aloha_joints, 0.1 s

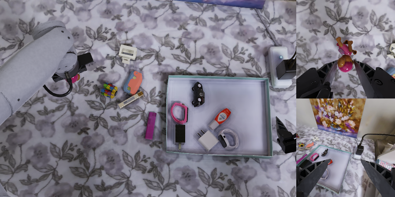R joints 13 26 -45 -132 65 15 -7, 360 -299 205, 80 22 -56, 28 -96 2, 78. L joints 12 -49 15 -67 -154 31 55, 503 269 58, 11 6 -99, 41 -91 -1, 41. Camera 97 40 1091, 32 1 -95, 3 -100 0
[0.213, -0.850, 0.270, -1.172, -2.688, 0.538, 0.961, 0.53, 0.230, 0.450, -0.780, -2.308, 1.142, 0.253, -0.119, 1.00]

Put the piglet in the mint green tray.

[0.210, -0.820, 0.179, -1.239, -2.698, 0.537, 1.051, 0.00, 0.230, 0.450, -0.780, -2.308, 1.142, 0.253, -0.119, 1.00]
